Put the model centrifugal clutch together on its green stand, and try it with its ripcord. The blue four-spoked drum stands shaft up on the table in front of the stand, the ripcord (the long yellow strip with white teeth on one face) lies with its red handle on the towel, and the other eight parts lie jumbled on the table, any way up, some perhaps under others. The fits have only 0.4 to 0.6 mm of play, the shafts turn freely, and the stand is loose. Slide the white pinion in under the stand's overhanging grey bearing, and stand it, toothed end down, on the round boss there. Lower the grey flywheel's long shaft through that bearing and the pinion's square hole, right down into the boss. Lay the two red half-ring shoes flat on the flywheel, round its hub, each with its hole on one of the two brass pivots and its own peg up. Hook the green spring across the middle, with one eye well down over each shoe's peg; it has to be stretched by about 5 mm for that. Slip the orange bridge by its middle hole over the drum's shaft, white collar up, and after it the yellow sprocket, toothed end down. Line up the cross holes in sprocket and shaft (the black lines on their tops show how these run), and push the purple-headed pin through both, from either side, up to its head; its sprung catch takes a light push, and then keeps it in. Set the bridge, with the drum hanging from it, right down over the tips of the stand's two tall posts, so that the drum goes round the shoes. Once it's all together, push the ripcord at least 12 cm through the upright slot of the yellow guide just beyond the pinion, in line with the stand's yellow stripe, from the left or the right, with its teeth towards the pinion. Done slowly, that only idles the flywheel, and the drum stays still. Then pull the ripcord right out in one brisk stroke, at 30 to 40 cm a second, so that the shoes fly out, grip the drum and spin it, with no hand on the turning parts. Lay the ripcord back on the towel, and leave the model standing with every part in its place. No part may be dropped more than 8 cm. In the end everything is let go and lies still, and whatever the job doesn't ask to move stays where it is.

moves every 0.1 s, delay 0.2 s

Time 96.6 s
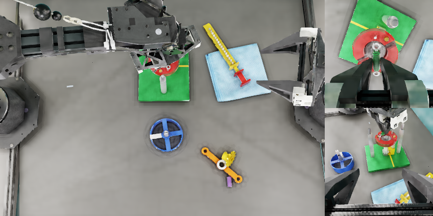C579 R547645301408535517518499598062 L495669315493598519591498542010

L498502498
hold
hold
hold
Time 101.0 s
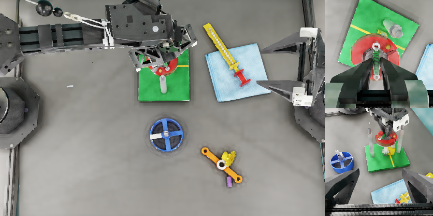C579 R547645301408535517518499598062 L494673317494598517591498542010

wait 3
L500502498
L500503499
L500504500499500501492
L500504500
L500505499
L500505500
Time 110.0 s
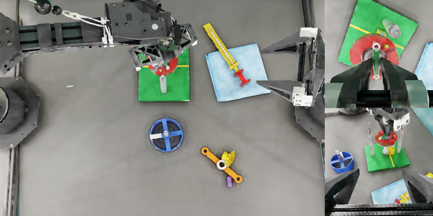C579 R547645301408535517518499598062 L494672317495599516591498541010

L500505500
L500505500
L500504500
L500502501
L500502501
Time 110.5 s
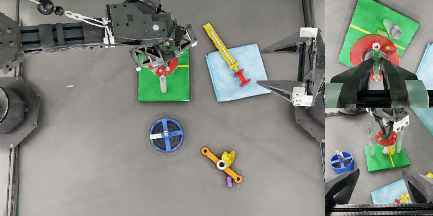C579 R547645301408535517518499598062 L494673317494599516591499541010

hold
L500502500499500501492
L500502500497500500492
L500502501496500499492
L500503501495501498492
L499503502494501498492
L500503501494500497492
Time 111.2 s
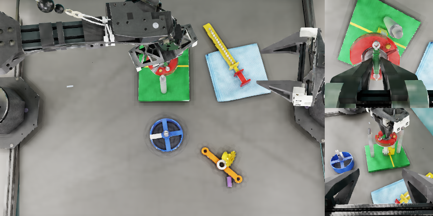C579 R547645301408535517518499598062 L494674316495599512591499542010

L499503501494500497492
L500501501494500496492
L500503500494500497492
L500502499494500497492
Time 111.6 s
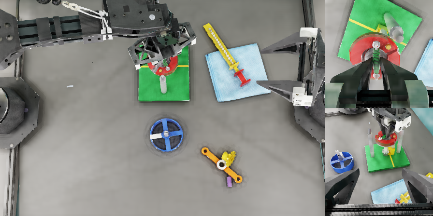C579 R547645301408535517518499598062 L494674316498600506591499542010

L501501498495501497492
L500502498496501497492
L500501498497500498492
L501501498
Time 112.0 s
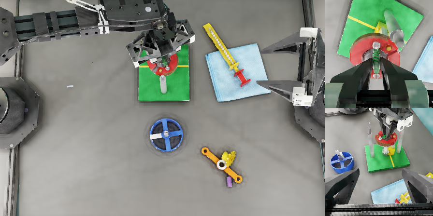C579 R547645301408535517518499598062 L494674316501600500591499542010

L501501499
L500501498
hold
hold
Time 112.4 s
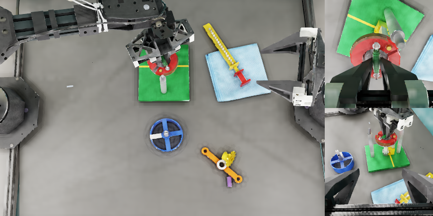C579 R547645301408535517518499598062 L494674316502600498591499542009

L500501499500501499514
L501501499500501499514
L501500499500501499511
L499501497
L499500497
L499500497
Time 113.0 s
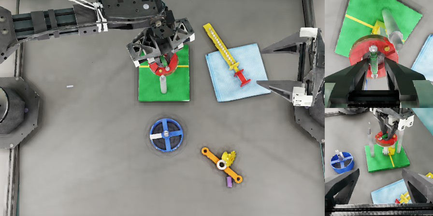C579 R547645301408535517518499598062 L495675316504600498590497543022

L499500497
L501491498
L503481498500501499500
L503474498
L504471497
L503477497500501498500
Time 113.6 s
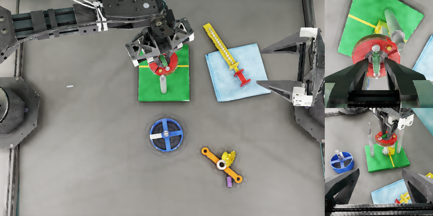C579 R547645301408535517518499598062 L494673316502600498590500543022

L503483497
L503486498501501497500
L504487498501501497500
L504487498501501497500
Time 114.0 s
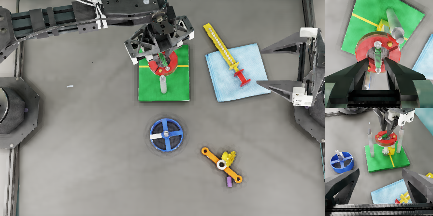C579 R547645301408535517518499598062 L494671316500600497591502542022

L504487497500501496500
L505487497500501496500
L504487497501501496500
L504488498501501497500
L503492498
L502496498
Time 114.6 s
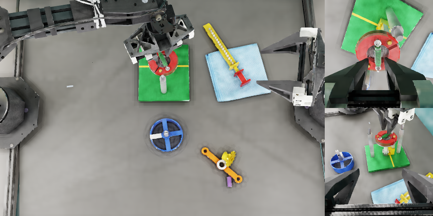C579 R547645301408535517518499598062 L494669316501600497591500542022

L501497499
L501499498
hold
hold
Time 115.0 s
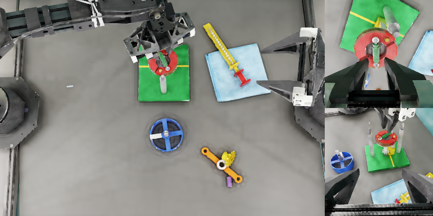C579 R547645301408535517518499598062 L494668316503600498591499542022

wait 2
L499504500
L497508500500500502500
L496512500500499503490
L495516499501499504490
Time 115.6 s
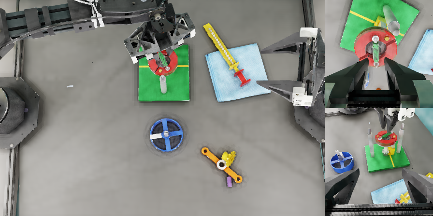C579 R547645301408535517518499598062 L495668316503600498591498542022

L495516499501499504489
L496514500501498504494
L497513501500498503500
L497513501500498503500
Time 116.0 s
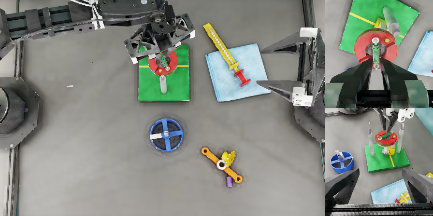C579 R547645301408535517518499598062 L494668316502600500591498542007

L497513501500498503500
L497514501499498503500
L497515500
L497515500
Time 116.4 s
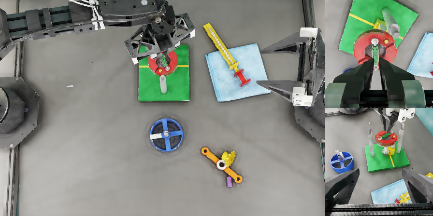C579 R547645301408535517518499598062 L495668317502600501590497543005

L496515500
L496515500499498503500
L496515500499498503500
L496514501499499503500
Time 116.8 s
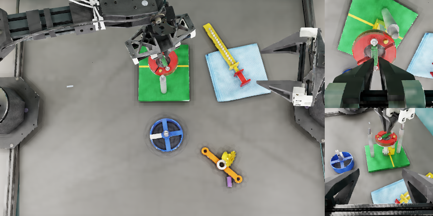C579 R547645301408535517518499598062 L495669317503600501590497543005

L496513500499499503500
L497509501
L498505501
L498504501
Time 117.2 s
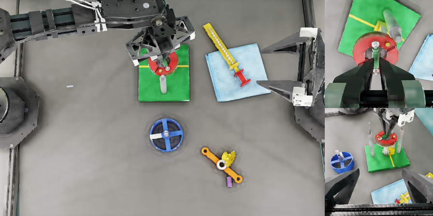C579 R547645301408535517518499598062 L494671316501600500590499543005

hold
L499502501
L499502500
L499502500
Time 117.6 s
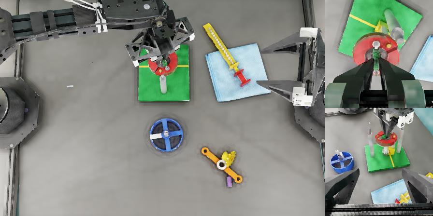C579 R547645301408535517518499598062 L494672316501600500590499544005

hold
L499501501
hold
L501493501501500499500
L503484502501500497500
L503478502
L502473502
L503472501501500497500
L503472501
L503479501501500498500
L502486501
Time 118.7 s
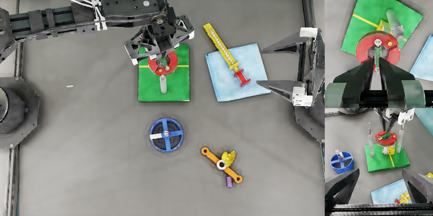C579 R547645301408535517518499598062 L493669316499600500590501544005

L503488501
L504488501501500497500
L504489501
L503488501
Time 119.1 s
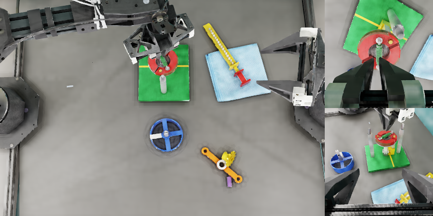C579 R547645301408535517518499598062 L493668316498600499590502544005

L504489501
L504489501
L503490501
L501492501
L501494500
L501496500
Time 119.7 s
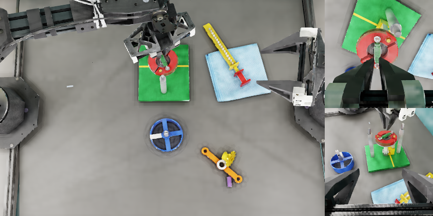C579 R547645301408535517518499598062 L494666316500600500590500544005

hold
hold
hold
R497500496503497497500 L495500496500505499500
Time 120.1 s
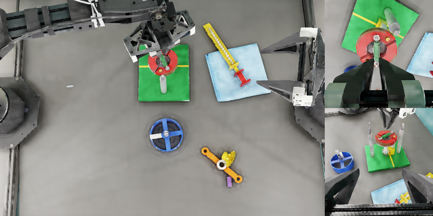C579 R547645301408535517518499598062 L494666316501600500590499544005

R495501492506493494500 L489501493500509499500
R491508484513485486500 L480500485501519495500
R488514478518479481500 L473498479503527492500
R486520472522473476500 L467494472505535488500
R485523469524468473500 L463494467507540486500
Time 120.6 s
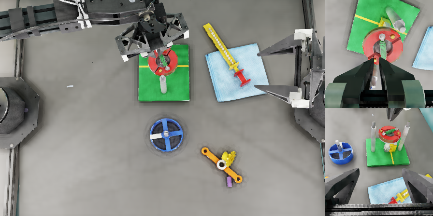C579 R544648297412547510502483598062 L489663314508600502596492526005

R484523468525465473494 L459495466510542484500
R485523468525463474494 L458497466513543483500
R485522468523461476494 L459499467515542482500
R485522468522460476500 L459500467517542481500
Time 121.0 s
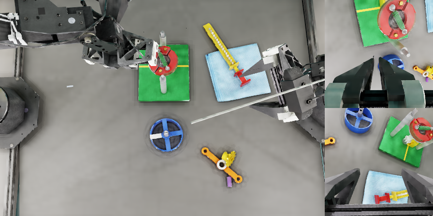C579 R539657287432573496454461579058 L476657303531595505592472474005

R485521468520459477500 L460501469519540480500
R485520467518457478500 L462501469520538479500
R485521467516456480495 L464503470521536478500
R486521467515455480495 L465503471522534477500
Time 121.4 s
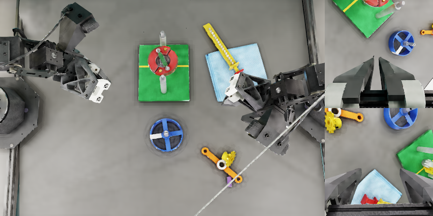C579 R534667276461592490412466532055 L462652292558581505557463427005

R486521466512454481494 L467504473523531476500
R486520466511453481500 L468505473523530476500
R486520466508454482500 L472505476521526477500
R486520467506454482500 L475507479519522479500
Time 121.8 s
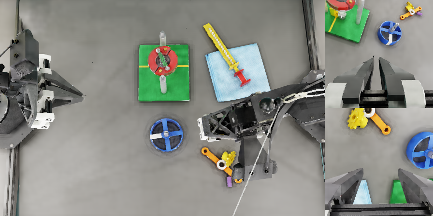C579 R529675267487599492403485480049 L451649283580560499518475405005

R490519472503462486500 L483510484514515485500
R493518477502470489500 L489510488509511491500
R497512485501482494500 L496512493506506498500
R500506490500490497500 L500513496503503502500
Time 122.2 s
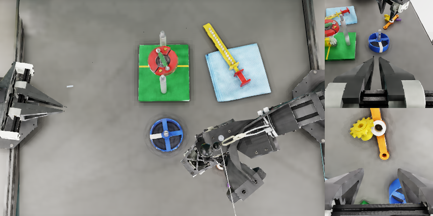C579 R524685257511599498426507433048 L443646277593536489490495401005

R501499494500495499500 L502514498501501504500
R502495495 L502515498501501505500
R503493496 L502513498501501504500
R502492497 L502514498501501504500
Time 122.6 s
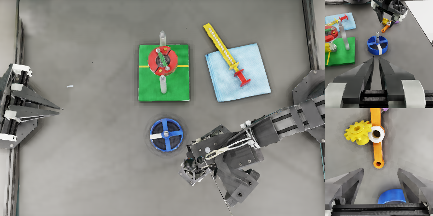C579 R524689255516599501434512425048 L442646276594533488487499401005

R502491497 L502512498501501504500
R502491497 L501508499501500503500
R501492497 L501503499
R500493498
